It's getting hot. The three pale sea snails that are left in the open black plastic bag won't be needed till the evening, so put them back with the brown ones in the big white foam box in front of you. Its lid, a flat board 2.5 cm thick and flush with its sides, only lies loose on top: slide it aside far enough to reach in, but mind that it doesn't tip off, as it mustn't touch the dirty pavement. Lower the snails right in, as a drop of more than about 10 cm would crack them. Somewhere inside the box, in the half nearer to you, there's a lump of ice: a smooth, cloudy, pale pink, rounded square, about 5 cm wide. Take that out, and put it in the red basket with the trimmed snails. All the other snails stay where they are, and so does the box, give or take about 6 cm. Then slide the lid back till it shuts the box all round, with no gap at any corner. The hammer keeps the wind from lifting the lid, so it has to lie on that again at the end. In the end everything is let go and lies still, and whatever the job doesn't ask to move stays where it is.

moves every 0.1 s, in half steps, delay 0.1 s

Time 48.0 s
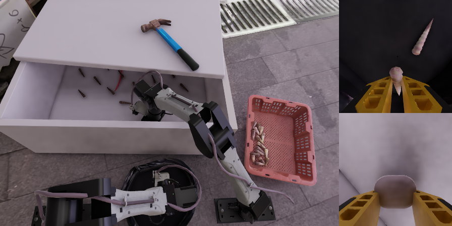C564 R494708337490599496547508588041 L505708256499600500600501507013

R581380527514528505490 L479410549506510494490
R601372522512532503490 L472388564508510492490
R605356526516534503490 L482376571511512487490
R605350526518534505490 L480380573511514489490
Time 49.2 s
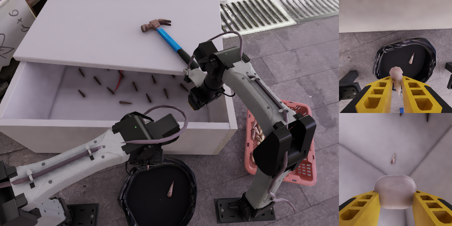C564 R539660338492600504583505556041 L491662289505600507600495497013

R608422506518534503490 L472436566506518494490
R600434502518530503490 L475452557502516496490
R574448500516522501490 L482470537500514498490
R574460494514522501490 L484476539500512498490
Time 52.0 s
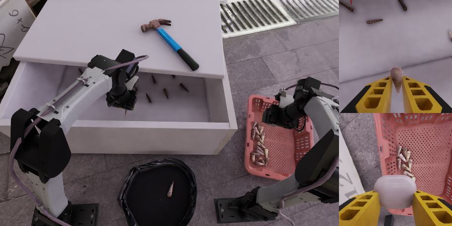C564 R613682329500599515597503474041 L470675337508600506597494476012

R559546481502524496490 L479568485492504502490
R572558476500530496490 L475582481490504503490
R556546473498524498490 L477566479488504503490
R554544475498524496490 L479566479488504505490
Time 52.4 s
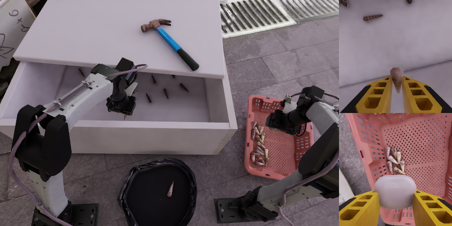C564 R621691327502599515593504464041 L468685336507600504597494475012

R559546479500524494490 L483568485490504503490
R570558474500528494490 L479580483488504503490
R554546471498524496490 L479566479488504503490
R552546473498524496490 L479566479488504503490
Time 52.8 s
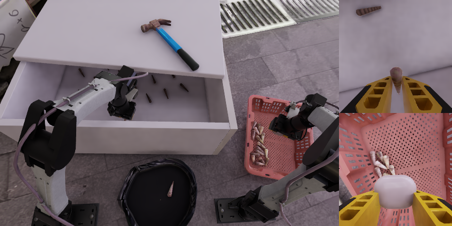C564 R629699326504599515589503454041 L466695336505600501596495473012

R555550477500526496490 L481568483490504503490
R562558474498528496490 L479576483490504503490
R550546473498524496490 L479566479488504505490
R539538478500520494490 L481554479490504503490
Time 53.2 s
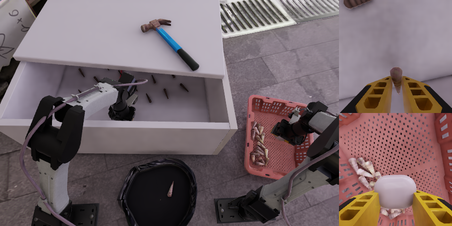C564 R636709324505599513583503444041 L465705335504600498596496472012

R535532486500518494490 L485546485492504504490
R529534482498518496490 L485544483492502504490
R527532480498518496490 L485542483492502504490
R529516486500516494490 L487532483494502502490
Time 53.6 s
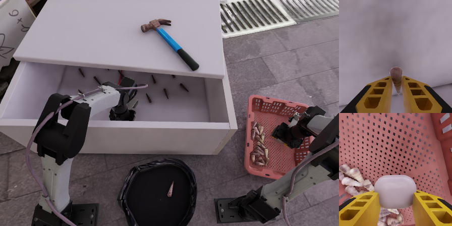C564 R639716323506599512579503439041 L464712335503600496595496470012

R525512485500514494490 L485526483494502502490
R525512485500512494490 L485524483494500502490
R525512485500512494490 L485526483492500502490
R525510483500512494490 L485526483492500504490
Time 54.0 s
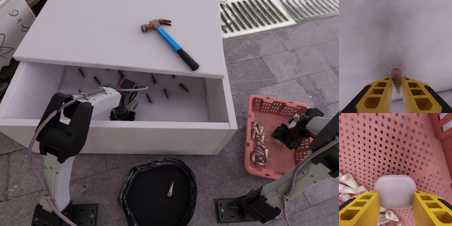C564 R640719323507599512577503436041 L464715335503600496595496470012

R525510485500512494490 L487526483494502502490
R525510485500512494490 L489522487
R523508485500510494490 L489516487
R523502487500508494490 L487514483494500502490
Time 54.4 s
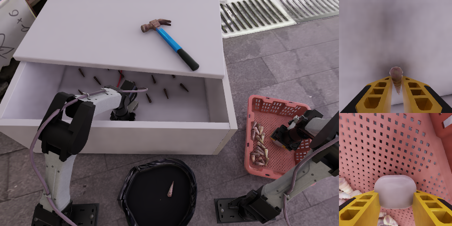C564 R641721322507599512575503434041 L464717335503600495595496469012

R521496487500506494490 L487514483494500502490
R521496489500506494490 L487512483494500502490
R521494489500506492490 L487512483494500502490
R521494489500506492490 L487510483494500502490
R515496489500506494490 L491508487
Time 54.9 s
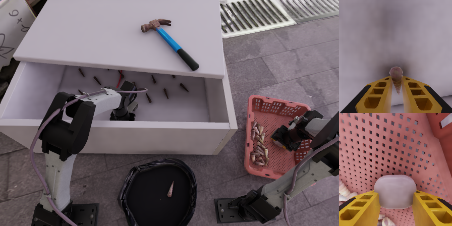C564 R642722322508599512574502433041 L463718334502600494595496470012

R509496490 L494506492
R504494496 L498502494
R504492502 L498502496
R504492504
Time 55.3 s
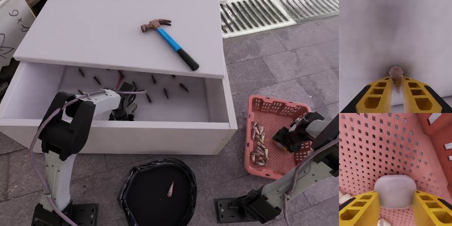C564 R643722320510599511573500432041 L462719333502600493595496469012

R504490504
R502490504
R502492504
R504492504
R504492504
R502494504
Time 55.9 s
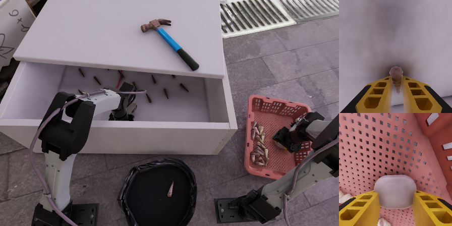C564 R643722320510599511573500432041 L462719333502600492595496469012

hold
hold
hold
hold
R500500502500500500535 L500500500500500500522
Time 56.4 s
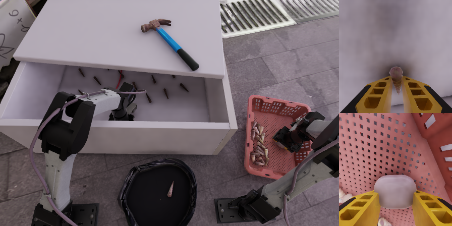C564 R643721320511599512573500432041 L462719333502600492595496469012

R500500502500500500535 L500500500500500500522
R500500502500500500529 L500500500500500500516
hold
hold
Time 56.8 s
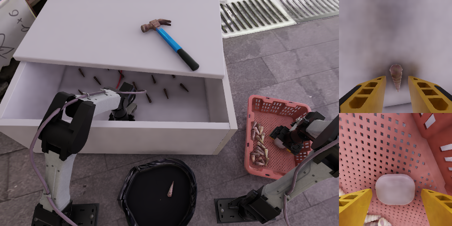C564 R643721320511599512573500431075 L462719333502600492595496469033

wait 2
R487472509504496502500 L506452500500496498500
R475444519506492502500 L510406503502494496500
R462424528510488505500 L521362515508490492500
R452424539512486505500 L539324544523488487500
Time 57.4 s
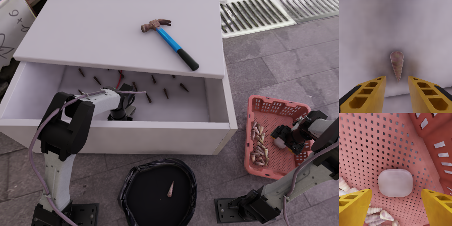C564 R643716320510599512573500432075 L460716328499599485595497470033

R456456533508488506500 L541360550525490485500
R458468532508490506500 L538382540521490487500
R460470530506490506500 L533400520513492491500
R456460535508490506500 L535390516513492491500
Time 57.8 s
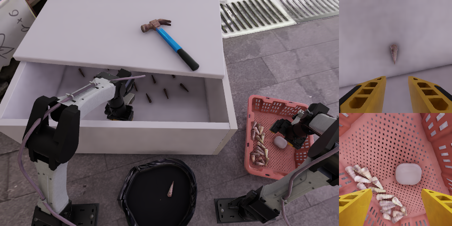C564 R637708324508599515577503436075 L462698332502599490597495475033

R466466534510490505500 L539398524517494489500
R468464538510492505500 L543390523521494487500
R464462538510492505500 L543386515519494487500
R457456544510490505500 L546376509517494489500
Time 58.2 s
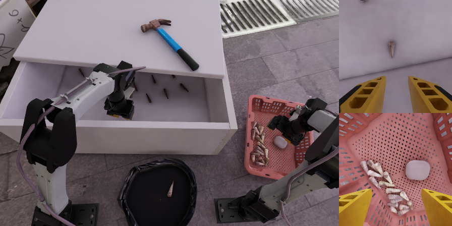C564 R632703326506598517579506439075 L464688333503600491597495478033

R468462540510490505500 L543394513519496489500
R468462538510492505500 L544396507519494487500
R464462538510492505500 L543394492517494489500
R456456541510490505500 L547380489517494489500
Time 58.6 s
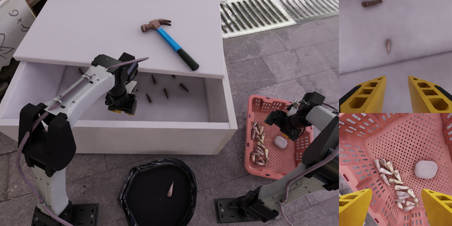C564 R627698330504598519581508442075 L468677333505600493598494480033

R466462538510490505500 L544394495519496489500
R466462538510492505500 L545398487521496489500
R460462538510490507500 L544400473519496491500
R451456543510490507500 L548392463519496491500
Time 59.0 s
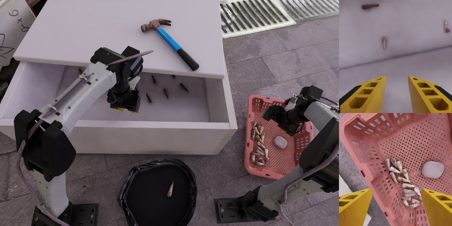C564 R622693334502598522583511445075 L473666330506600496598493480033

R464462538510492505500 L540404474519496489500
R464462538510492505500 L538416464519494491508
R460462536508490506500 L537430446516494493508
R452456539510488507500 L542432428516496497500
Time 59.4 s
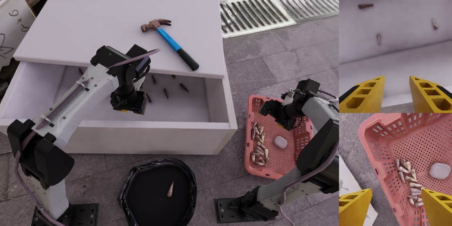C564 R617688337500597524585513448075 L479657324508600500598492481039

R462462536510492505500 L529442442514496497500
R462460536510492505500 L523458441512496499500
R458460536508492506500 L524474431510496503500
R452454539510488507500 L529478418510496503500
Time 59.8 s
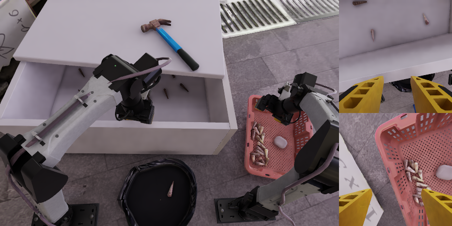C564 R612683341497596526586515452075 L484652314508600503598493479041

R462462536510490507500 L526474437510496499500
R460460534510492507500 L523482447512494497508
R456460533510490507500 L527496443512494499508
R448454539510488507500 L532508430510496501500
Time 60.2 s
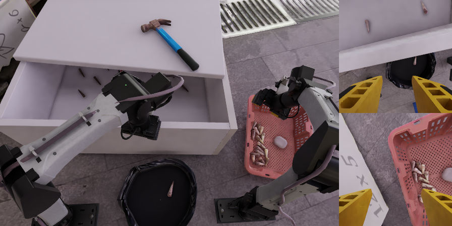C564 R607678345495596529588518456075 L489653303505600504598496478047

R458460534510490507500 L525498447508496498500
R460460534510492507495 L523504453508494496500
R456460531508492506495 L527512453510496495500
R448456537508490506500 L529524442508498496500
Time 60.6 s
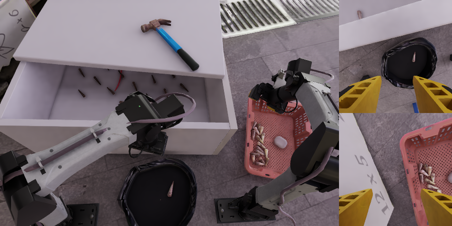C564 R601673349492595531589521459072 L494658294503600504597498477048

R456464531508490506500 L523512453508498496500
R458468530508490506500 L522514459508496496507
R456470529506490506500 L526522459508496494507
R446462537506488506500 L531534450506498496500
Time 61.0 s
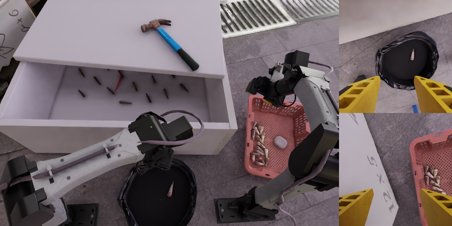C564 R596667352490594534590523463071 L498666286501600505597500476053

R454472531506490506500 L522520461506498496500
R456480531504490508500 L524526465504496498500
R454486529500490508500 L528540466
R446480537502488508500 L533558458502498500500
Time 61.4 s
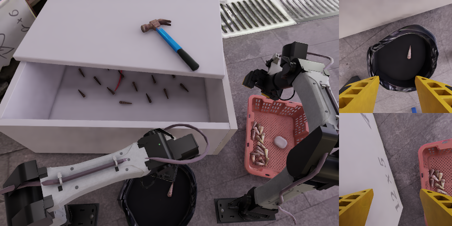C564 R591660356488592537591525468071 L502672279503600506597499475055

R454494531500490508500 L520546465
R454498529500490508495 L520548469500498502500
R452496529498490508495 L528552470498498500500
R444488535500488508500 L532566464
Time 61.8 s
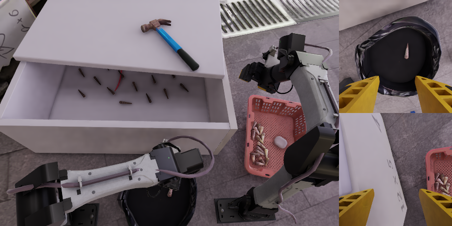C564 R586655360485591540592527472068 L506681274502600505597500475055

R452494529500490508500 L520550467496500502500
R450498529500490508500 L518550467
R446500531498490506500 L522554469496500498500
R438496536500488506500 L522572463494500502500
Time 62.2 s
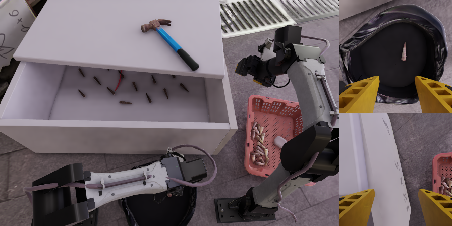C564 R581651363483589541593529476066 L509690271500600504597501474055

R450504529498490506500 L512554467494500504500
R452504527498490506500 L512554475
R448504531498490506500 L517558479496500498500
R440500535500488506500 L515572479
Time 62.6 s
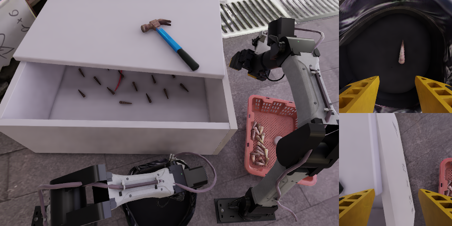C564 R574647367480588543593531481066 L512702267500600502596501473055

R446506527498490506500 L505560478
R448506527498490506495 L503548482
R448508529498490506495 L507538486
R444508531498488506500 L507536488
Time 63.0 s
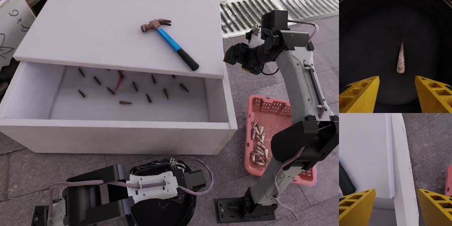C564 R567643371477587544594532485063 L512713266499600501596501473055

R448512525496490506500 L503532488
R459516520496492504500 L505522488
R469520514496494504500 L507518488
R477524511494494504500 L509516488
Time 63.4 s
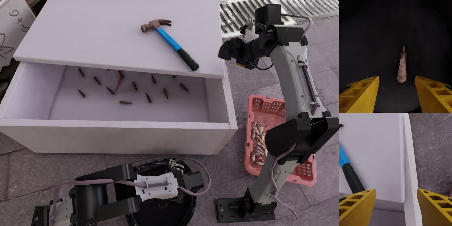C564 R562641374475586545594533489062 L512719266498600501596502473055

R481526509494494504500 L509516488
R481526509494494502500 L509516488
R481526509494494502500 L511516489
R481526509494496502500 L511516491
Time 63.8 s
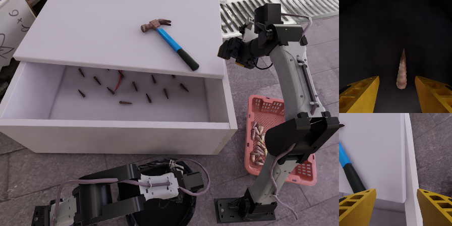C564 R562641374475586545594533489062 L512722266498600501596502473055

R484524507494496502500 L511508491
R488514503 L513502491
R494502502 L513498491
R498496502 L513498491
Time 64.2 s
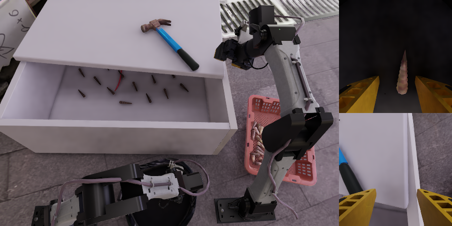C564 R560645375474587542594533489062 L512723266498600501596502473055

L513498491
L511498491
L513498491
L510498493
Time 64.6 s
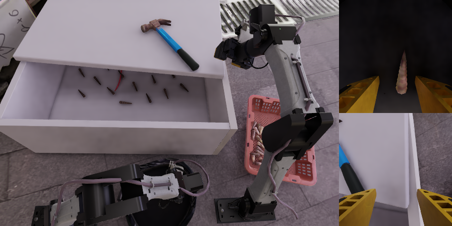C564 R560644375473587542594534490062 L512723266498600501596502474055

L508498492
L508498494
L506498496
L504498500
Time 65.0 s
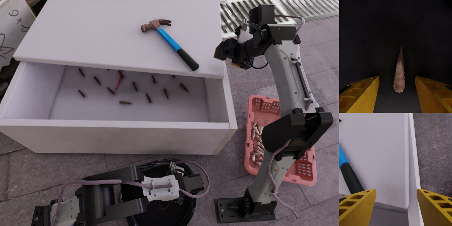C564 R559644375473587542594534490062 L513723265499600501596501473055

L504498504
L504498504
L504498504
L502498504
L502498504
L502498504
L502498504
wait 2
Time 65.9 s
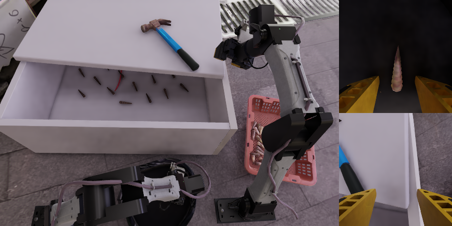C564 R559644375473587542594534490062 L514723265499600500596501473055

hold
L500500500500500500460
L500500500500500500460
L500500500500500500466
L500500500500500500484
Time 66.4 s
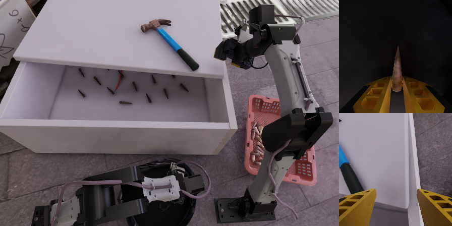C564 R559644375473587542594534490062 L514723265499600500596501473015

L500500500500500500486
L500500500500500500486
L500500500500500500486
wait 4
L498452502
L498402506502502498490
L499360518504502492490
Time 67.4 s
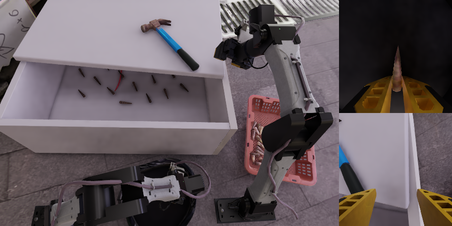C564 R559644375473587542594534490062 L512722264496600499596504473014

L516334535509504481490
L509334551511504479490
L493344556513504485490
L482352561515506487490
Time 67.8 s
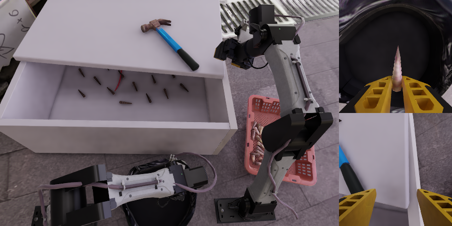C564 R559644375473587542594534490062 L511701267500600500596500473014

L482354563515508487490
L480354569515508487490
L478354573515508487490
L475358579517508485490
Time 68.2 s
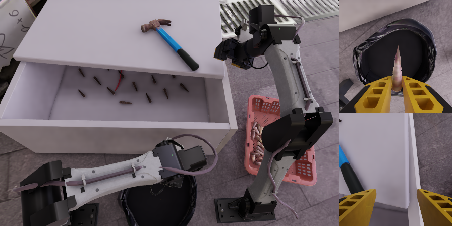C564 R559644375473587542594534490062 L507677277503600505596498473014

L473360581517510485490
L468374594515510487490
L466386604513510489490
L468422602508510492490
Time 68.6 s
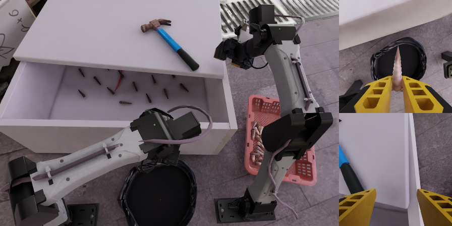C564 R559644375473587542594534490062 L503656291510599510596493473014

L475458593504512496490
L479488581500512502490
L485496555498512502490
L485500555498510500490
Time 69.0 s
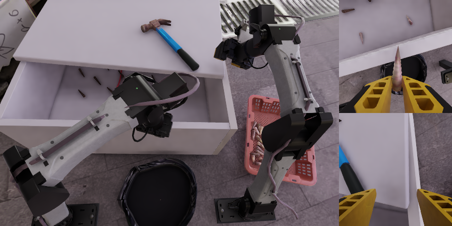C564 R559644375473587542594534490062 L499648307511598513596493473014

L482504563496510498490
L479512577494508500490
L483514557494508500490
L485532545494508500490
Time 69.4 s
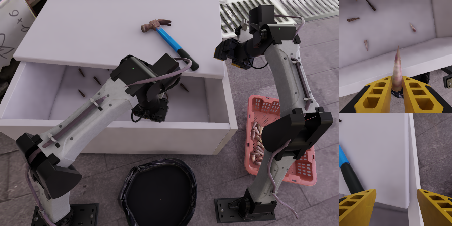C564 R559644375473587542594534490062 L496649319511599511596492472014

L488544539492508500490
L485558547492508502490
L486552537492506502490
L488558527492506502490
